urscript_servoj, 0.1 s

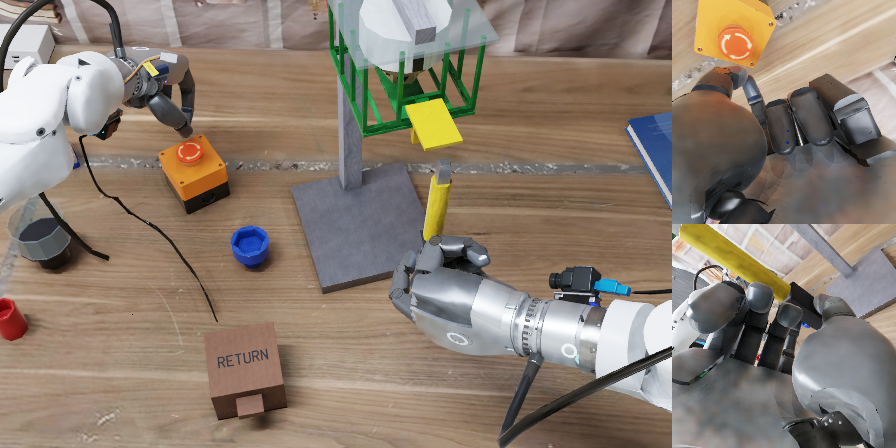R joints -39 -81 -42 -137 -125 8 -12, 468 -60 220, 95 22 -23, 21 -97 -6, 19, tips -45 -145 237, -45 -176 237, -11 -127 172, 11 -127 167, 23 -134 139. L joints 1 42 59 -68 25 9 -25, 733 258 124, 0 0 -100, 97 23 0, 0, tips -61 160 214, -64 166 216, -32 148 128, -13 150 125, 2 166 111. Camera -5 -6 892, 60 6 -80, 7 -100 -2
servoj([-0.6722, -1.4091, -0.7411, -2.3943, -2.1873, 0.1333, -0.2020]) # right
rq_move(204) # right
set_thumb([-0.045, -0.145, 0.237]) # right
set_index([-0.045, -0.176, 0.237]) # right
set_middle([-0.011, -0.127, 0.172]) # right
set_ring([0.011, -0.127, 0.167]) # right
set_little([0.023, -0.134, 0.139]) # right
servoj([0.0196, 0.7269, 1.0336, -1.1853, 0.4415, 0.1657, -0.4367]) # left
rq_move(255) # left
set_thumb([-0.061, 0.160, 0.214]) # left
set_index([-0.064, 0.166, 0.216]) # left
set_middle([-0.032, 0.148, 0.128]) # left
set_ring([-0.013, 0.150, 0.125]) # left
set_little([0.002, 0.166, 0.111]) # left

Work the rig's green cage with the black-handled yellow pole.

servoj([-0.6738, -1.4387, -0.6368, -2.4464, -2.1285, 0.1852, -0.2170]) # right
rq_move(255) # right
